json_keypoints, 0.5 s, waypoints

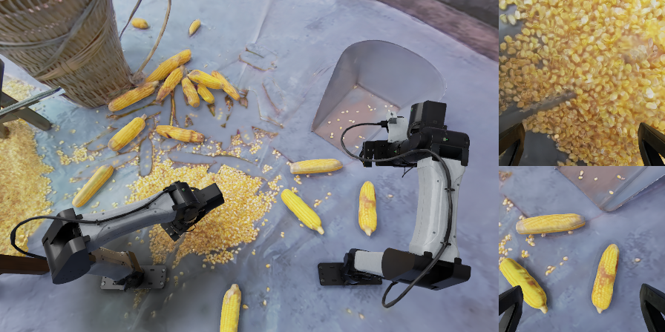R 274 -392 299, 45 1 -89, 0 -100 -2, 98. L 160 180 102, 19 21 -96, 69 -72 -2, 97. Camera -114 -7 930, 50 -2 -87, -2 -100 1
{"right": {"points": [220.1, -393.4, 405.7, 274.1, -332.7, 299.4, 273.9, -450.9, 297.6]}, "left": {"points": [137.5, 154.8, 217.3, 201.0, 137.7, 101.1, 119.7, 222.0, 103.3]}}

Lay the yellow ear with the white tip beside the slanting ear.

{"right": {"points": [220.1, -393.4, 405.8, 274.1, -332.7, 299.6, 273.9, -450.9, 297.7]}, "left": {"points": [214.0, 282.6, 220.0, 285.2, 305.5, 109.2, 174.5, 346.8, 109.6]}}
